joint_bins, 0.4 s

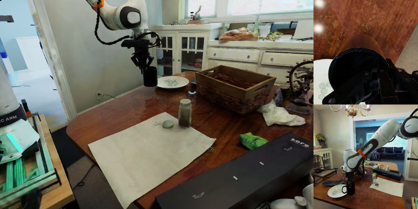R joints 2 21 5 -112 -4 134 -22, 610 75 126, 0 0 -100, -51 86 0, 9. Camera 117 -687 382, 53 71 -46, 78 -62 -6

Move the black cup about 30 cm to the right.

121 127 126 126 129 129 118 0
